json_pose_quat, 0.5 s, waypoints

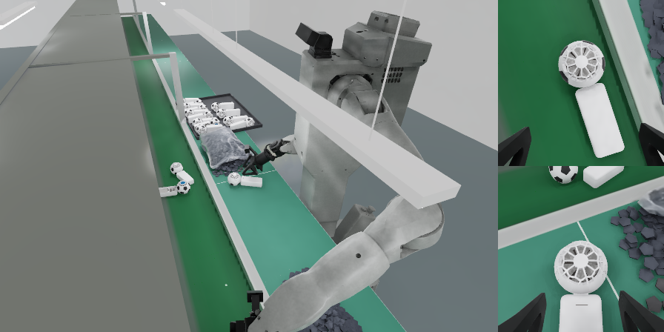R 358 -151 92, 78 -12 -62, -15 -99 0, 60. L 409 672 108, -3 -41 -91, -100 7 0, 87. Camera 471 1087 965, -9 -82 -56, -99 11 0
{"right": {"position": [0.358, -0.151, 0.092], "rotation": [0.034, 0.897, -0.068, 0.436], "gripper": 0.060}, "left": {"position": [0.409, 0.672, 0.108], "rotation": [0.153, 0.666, -0.716, 0.144], "gripper": 0.087}}

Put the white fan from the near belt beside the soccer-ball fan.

{"right": {"position": [0.358, -0.152, 0.092], "rotation": [0.034, 0.897, -0.069, 0.436], "gripper": 0.062}, "left": {"position": [0.406, 0.650, 0.080], "rotation": [0.154, 0.666, -0.716, 0.141], "gripper": 0.089}}
